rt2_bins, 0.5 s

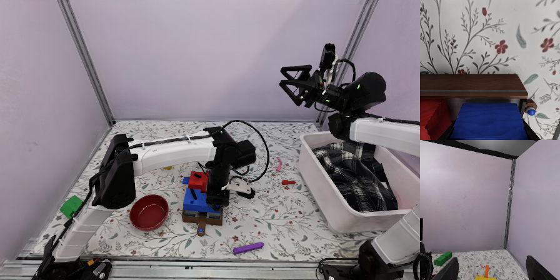R 355 -186 430, 22 93 30, 96 -26 10, 72. L 199 -6 82, -2 2 -100, -100 7 2, 60. Camera -172 9 649, 77 2 -64, 2 -100 -1

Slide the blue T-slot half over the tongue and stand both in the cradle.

0 128 128 128 128 128 128 58 127 128 123 128 128 128 205
